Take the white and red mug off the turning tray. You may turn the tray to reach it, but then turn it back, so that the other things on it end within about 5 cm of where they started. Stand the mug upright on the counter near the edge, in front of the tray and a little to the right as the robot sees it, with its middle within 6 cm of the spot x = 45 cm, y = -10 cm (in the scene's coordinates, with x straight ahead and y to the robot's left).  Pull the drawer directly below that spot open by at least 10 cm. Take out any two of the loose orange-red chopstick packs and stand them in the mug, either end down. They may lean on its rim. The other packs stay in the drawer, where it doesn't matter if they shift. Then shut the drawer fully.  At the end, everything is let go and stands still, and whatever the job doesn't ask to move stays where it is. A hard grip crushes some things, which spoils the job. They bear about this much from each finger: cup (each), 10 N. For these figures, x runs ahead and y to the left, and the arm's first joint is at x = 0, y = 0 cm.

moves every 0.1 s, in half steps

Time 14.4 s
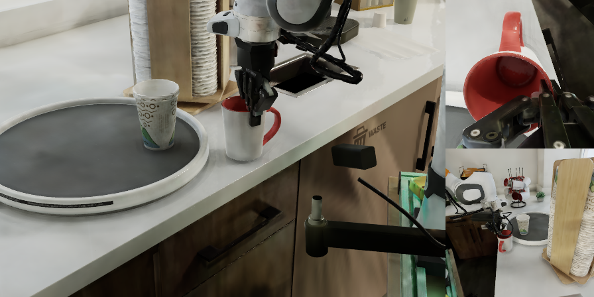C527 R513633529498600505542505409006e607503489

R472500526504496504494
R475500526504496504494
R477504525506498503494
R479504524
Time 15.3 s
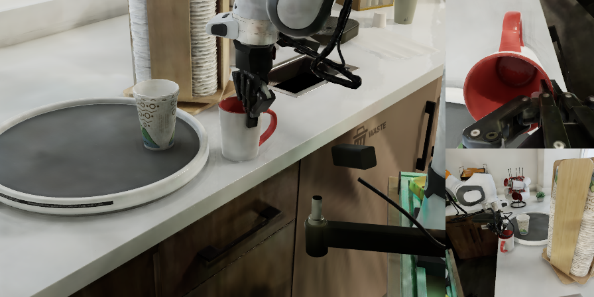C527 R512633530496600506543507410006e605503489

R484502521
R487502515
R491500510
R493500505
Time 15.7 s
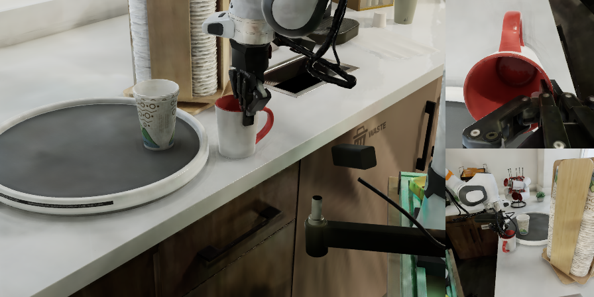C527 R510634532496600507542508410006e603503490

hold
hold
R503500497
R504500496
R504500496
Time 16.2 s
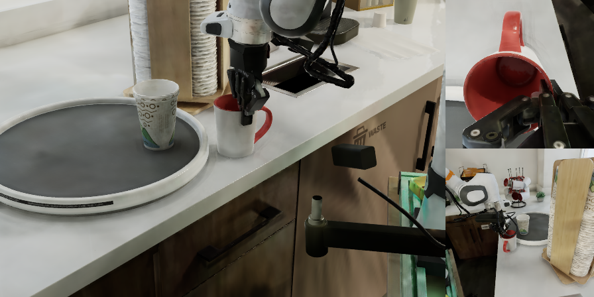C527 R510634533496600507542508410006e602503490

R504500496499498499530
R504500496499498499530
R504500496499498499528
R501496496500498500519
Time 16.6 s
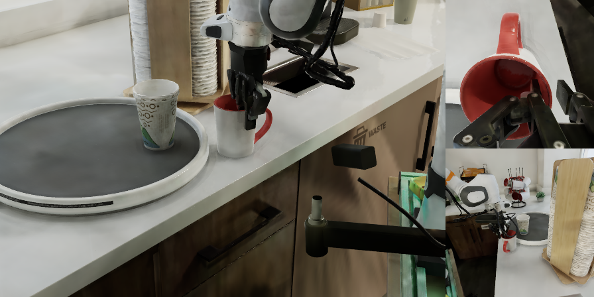C527 R510635533498600507543507410026e601503490

R498492496499500501510
R500490497
R499490499
R499490499
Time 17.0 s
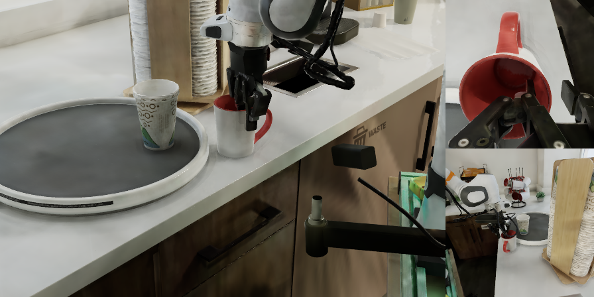C527 R510635533498600507543508410036e601503490

R500490497
R500492497
R503496497
R503498497
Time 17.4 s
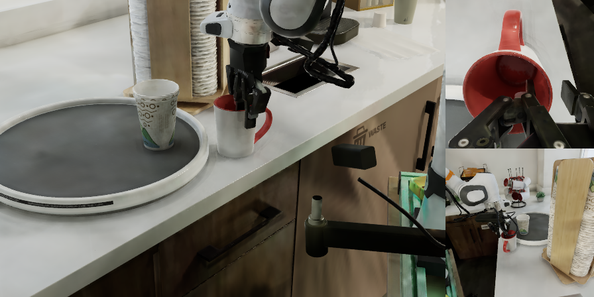C527 R509633533496600507543508410036e602503490

R505502497
R503476500
R500450503
R498432496503498500500
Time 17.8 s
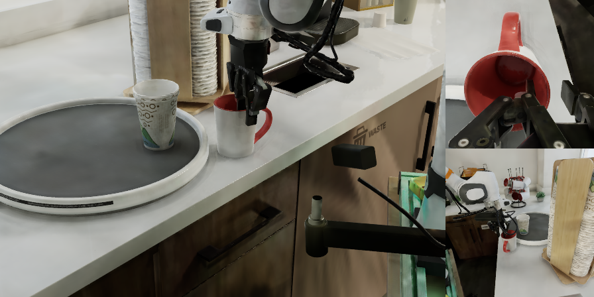C527 R510631533497600507543507410036e605503489

R498422490506496500500
R503448452517490499500
R507476420527484497500
R510530396542478495490
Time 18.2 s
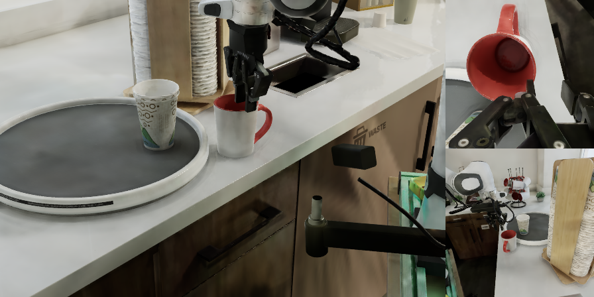C527 R509623526497599514549513414034e611503485

R512572382549474493490
R505616395551470494493
R495644410548468497500
R487664419544466499500
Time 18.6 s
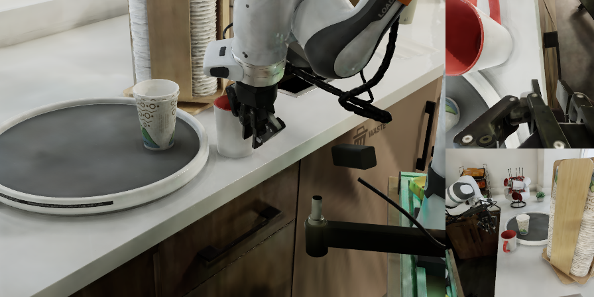C527 R512633513498592538561531427026e608503480

R480676418540466498500
R475680408534466498500
R469680400530466500500
R463664421523474499500
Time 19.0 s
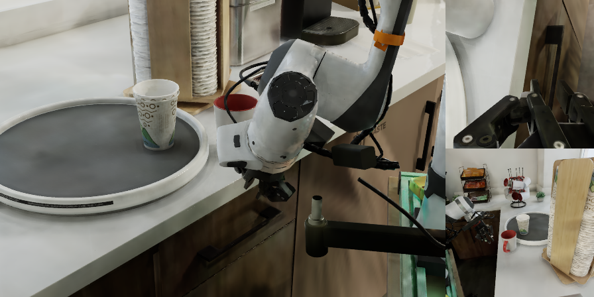C527 R512657503489578561575547453026e579506484

R461652441516480501500
R464622465507488501500
R471598485501494501500
R478566491
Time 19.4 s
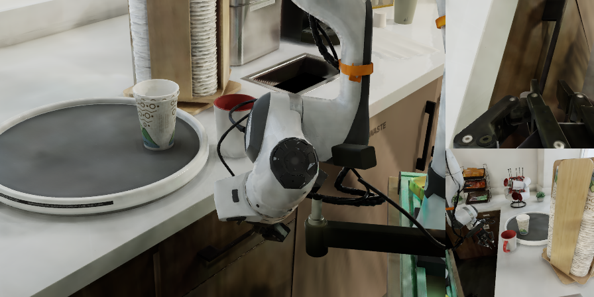C527 R509672499485574565578549462026e557515489

R484542491
R489526488
R491518486
R494516486
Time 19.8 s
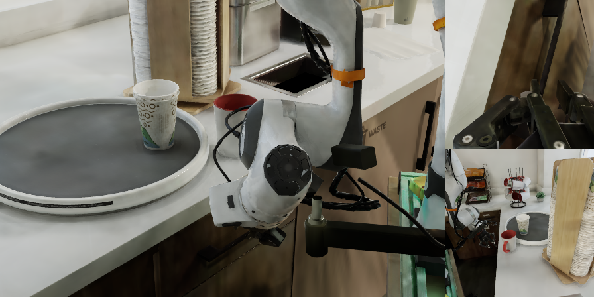C527 R508674500486575565578549461026e553517490

R495516488
R498516487
R500514492
R500510494
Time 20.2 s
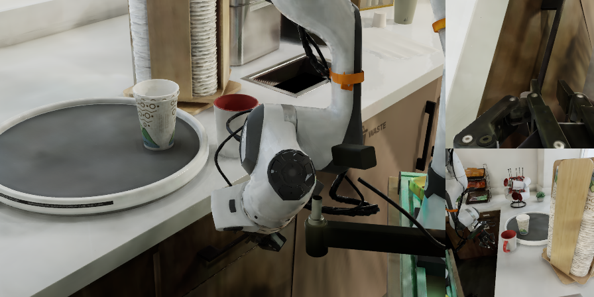C527 R508675498484575565578550462026e552518490

R499506499
hold
hold
hold
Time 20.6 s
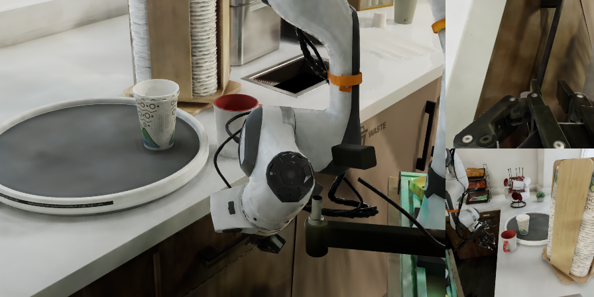C527 R507676498484575564578550461026e551519490

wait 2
R499508507
R497518516
R494530527
R493542532
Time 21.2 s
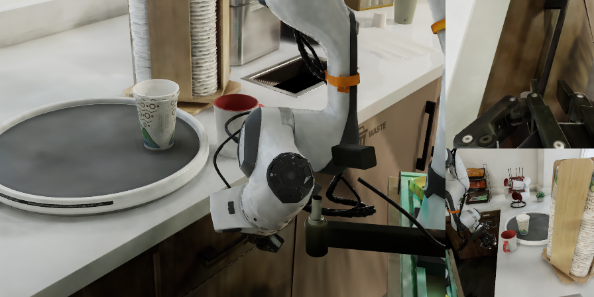C527 R507677500483574565578551462026e550520490

R493546532
R494546527
R495540520
R495532514
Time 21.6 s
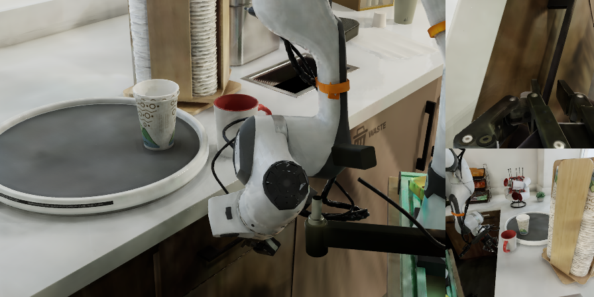C527 R506683505483574565578551463026e546524493

R498522509499502499474
R497516506497502500474
R499510504497502500477
R497502503499502499484e500500508
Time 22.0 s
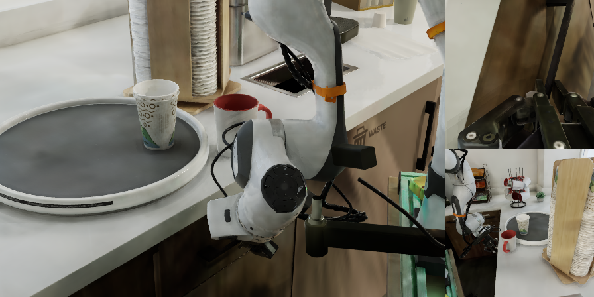C527 R506684506483574565577551462016e544525493

R497502503499500499484
R497502503499500499484
R513502488
R528500474497500497490
R557500449496502496490
R582500423495502493490
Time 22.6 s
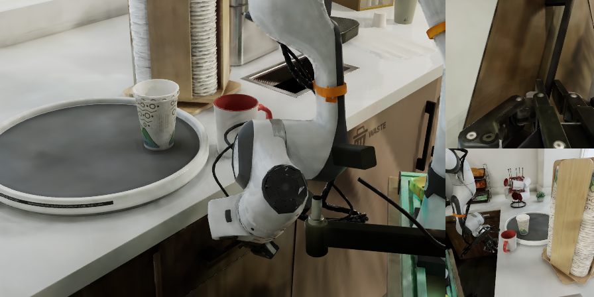C527 R506684506483574565577551461015e544525493

R614500396494502492490
R636500375492500491490
R648500364491500489490
R651500361491500489490
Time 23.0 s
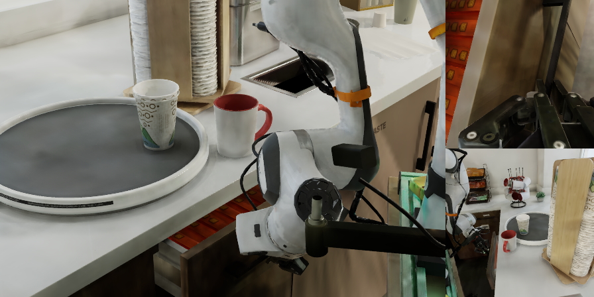C527 R521684492486575564576550458015e545524487

R639500372492498488490
R624500385494498489490
R601500408495498490490
R582500426497498492490
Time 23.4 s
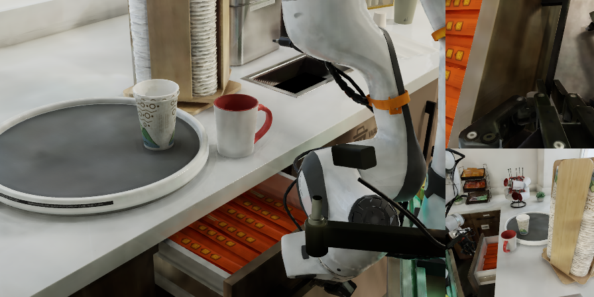C527 R538684476489578562577546456014e546523480

R558500447497498492490
R543500461498498493490
R527500476500498494490
R519500485500498494490
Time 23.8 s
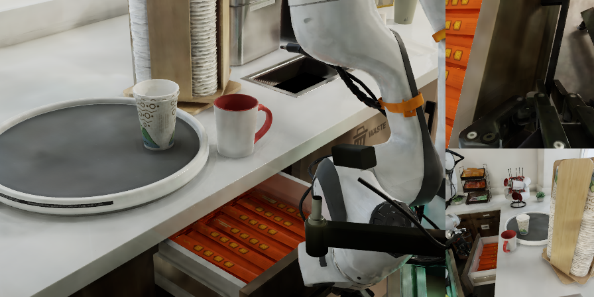C527 R543684471489578561577545455014e546524477

R515500486500498494490
R515500486500498494490
R515500486500498494490
R515500486500498494490
R513500488500498494490
R512500489
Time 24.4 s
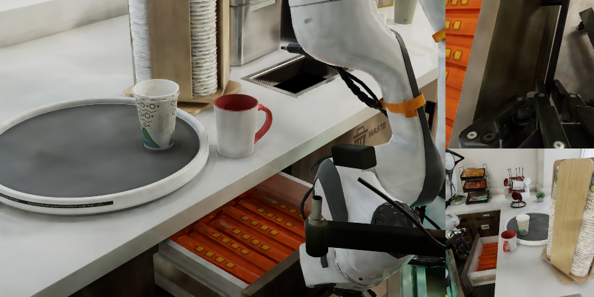C527 R544684470490579561577545455014e546524477

R509500492
R507500495
R504500498
hold
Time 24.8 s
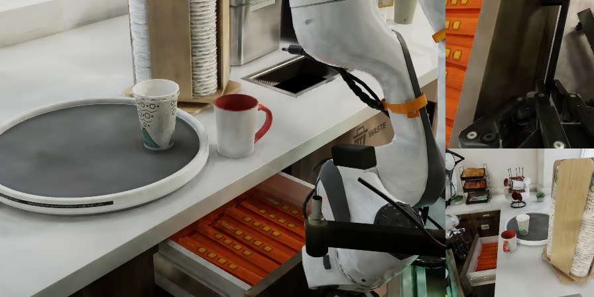C527 R545684470490579561578544455014e546524477

hold
hold
hold
hold
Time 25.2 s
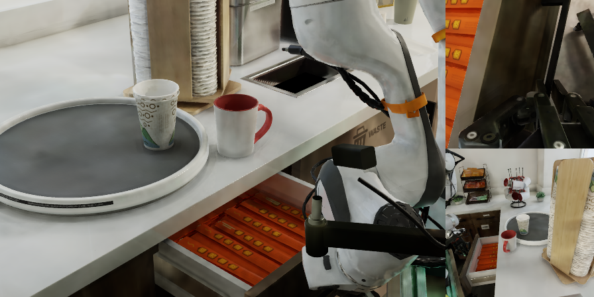C527 R545684469491579561578544456014e546524477

hold
hold
hold
R499500501500500500514
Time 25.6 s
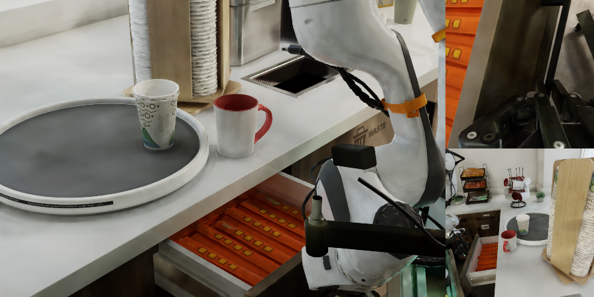C527 R545684469491579561579543456014e546524477

R499500501500500500512
R499500501500500500512
R497500503
R493498505500506506500
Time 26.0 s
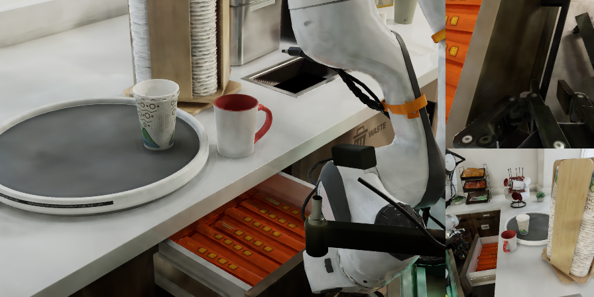C527 R546685469491579560581541458026e545524477

R493496505500506506500
R493496505500506506500
R496496504500504506500
R497496506
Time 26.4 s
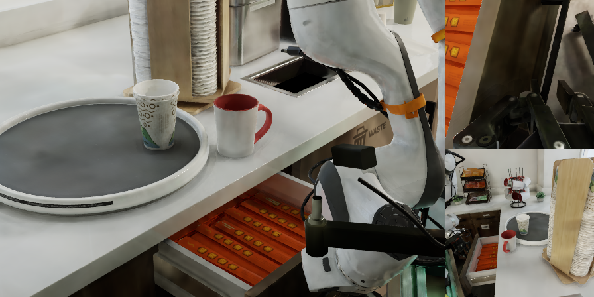C527 R545685469491579560580542456026e545524478

R499498504
R499498504
R501474487
R503450470
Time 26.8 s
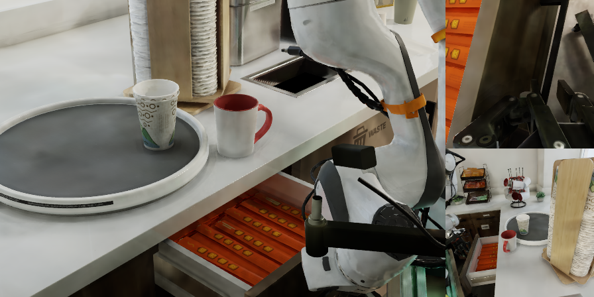C527 R545684469492579561578543455026e547523477

R503416460497518506500
R499388462494536510500
R485382484488552516508
R473386506484560521508
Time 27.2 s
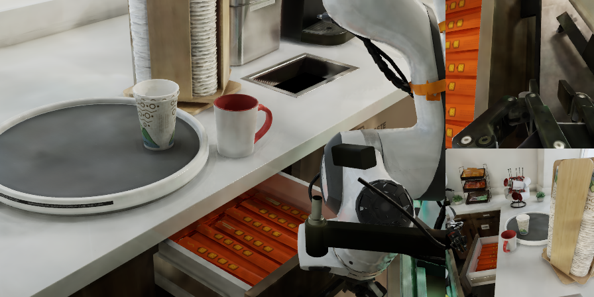C527 R547673462502580560568543440029e558515477

R459404531480562522506
R447418547479564527500
R433436561478564528500
R424452567476564530500
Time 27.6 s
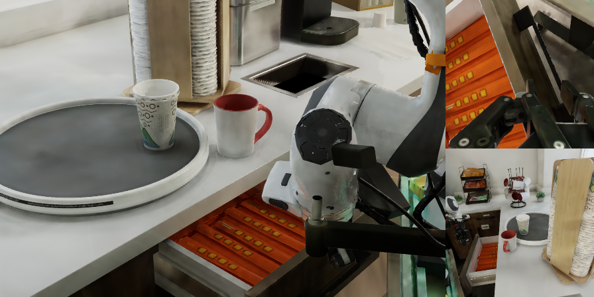C527 R541659467516586548531541414035e584505475

R419474573473564530500
R420494571471564530500
R426516568471566530500
R431532565471566530500
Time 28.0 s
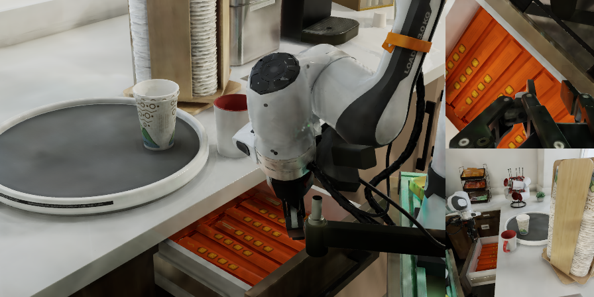C527 R529658478516594530493532405035e589504476

R435544560471568530500
R439554553471570530500
R439560547470570527500
R439562545472568526500
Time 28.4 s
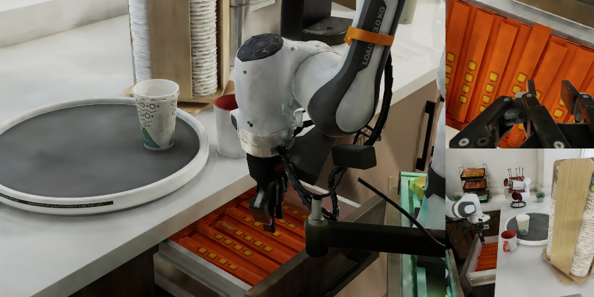C527 R520663489509599514454516412035e582505484

R443566537474558523500
R446566530477550520500
R457564515481534512500
R466560505485522508500
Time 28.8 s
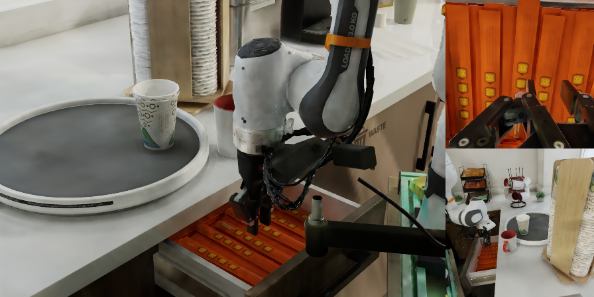C527 R515669495502600504434505425035e572508495

R474544496490512505500
R480530490495504503500
R484518485
R485510487
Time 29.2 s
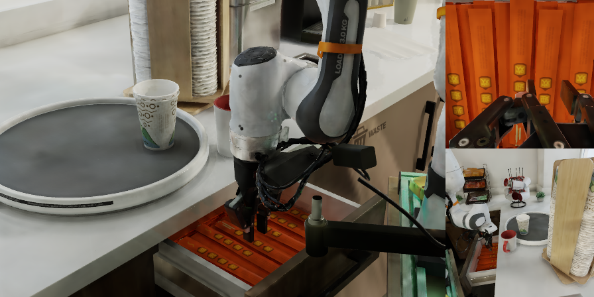C527 R513674495502600501430502429035e566511500

R488508489
R488506492
R493506493
R494506495
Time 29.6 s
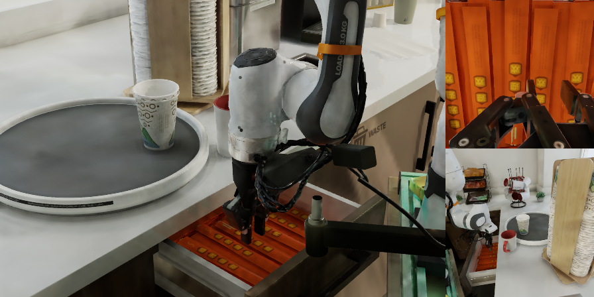C527 R512675494500600501430501428035e566512500

R497504497
hold
hold
hold
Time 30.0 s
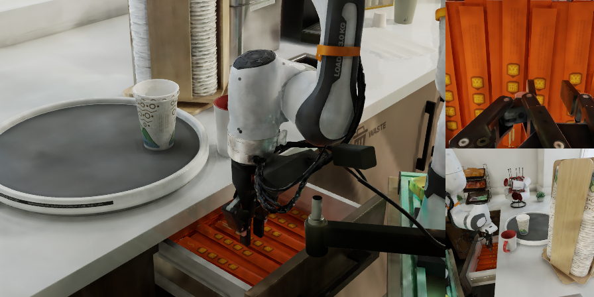C527 R512675494500600500431500428035e565512501

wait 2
R500512500
R499524499
R497536495
R494544492
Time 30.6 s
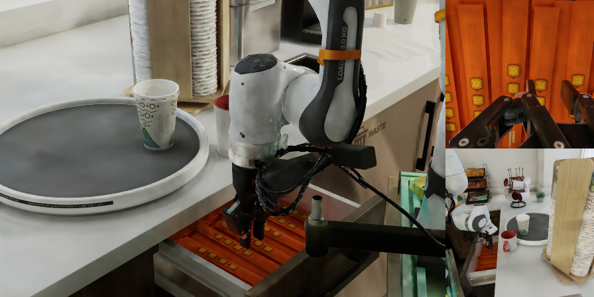C527 R512678494500600501431500428035e562514501

R494544492
R494542495
R494536497
R496530499
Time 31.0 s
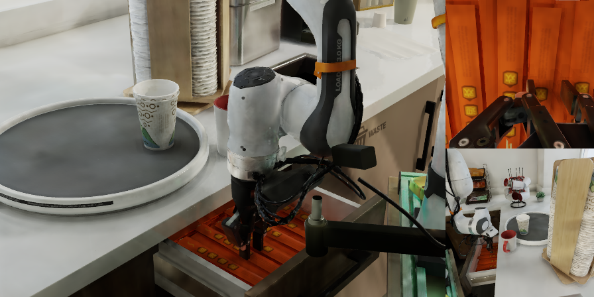C527 R512683493500600501431500428035e556518501

R496524499
R496520499
R496516499
R497514500
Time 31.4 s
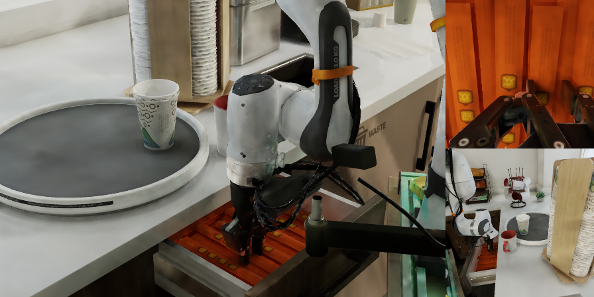C527 R511686493500600500431501428035e552520501

R497510500
R500500500
hold
hold
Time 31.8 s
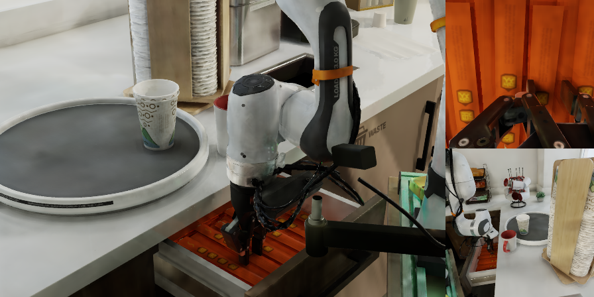C527 R511686493500600501431500428035e552520501

hold
R500500500500500500465
R500500500500500500465
R501498501500500500468
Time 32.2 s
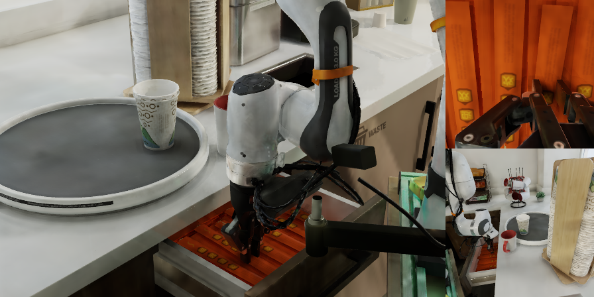C527 R511685493500600501431500428021e552520501

R506494503500500500478e509494502
R506494503500500500480
R506494503500500500480
R506494503500500500480
R506494503
R507494501
